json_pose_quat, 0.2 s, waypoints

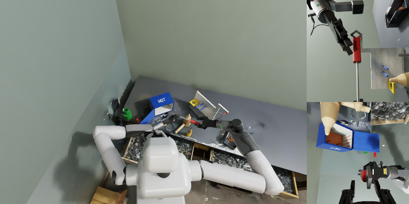R 338 -281 313, 43 75 -49, -87 48 -3, 40. L 407 -159 289, 43 -90 1, 1 -1 -100, 5. Camera -161 42 1340, 56 -2 -83, -6 -100 -2
{"right": {"position": [0.338, -0.281, 0.313], "rotation": [0.439, -0.444, 0.742, 0.245], "gripper": 0.040}, "left": {"position": [0.407, -0.159, 0.289], "rotation": [0.159, -0.150, 0.686, -0.694], "gripper": 0.005}}

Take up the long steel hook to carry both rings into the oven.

{"right": {"position": [0.339, -0.278, 0.311]}, "left": {"rotation": [0.158, -0.149, 0.687, -0.694], "gripper": 0.000}}
